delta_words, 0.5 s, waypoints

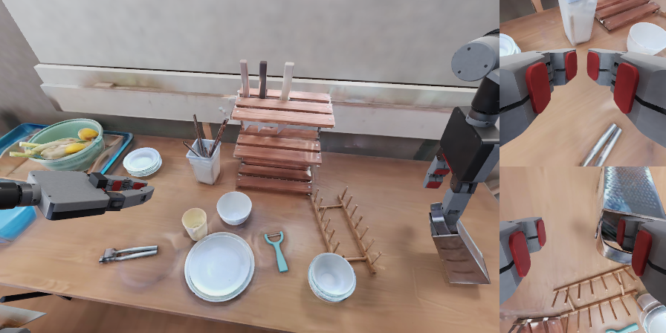R 520 538 395, 19 98 -5, -26 0 -96, 106. L -307 556 456, 49 65 58, 76 1 -65, 22. Base. Camera 714, 0 71 71, 100 0 0

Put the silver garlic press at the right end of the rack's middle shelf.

R down 5 tipaway 0 L right 0 tipaway 0 open 2 B500500500
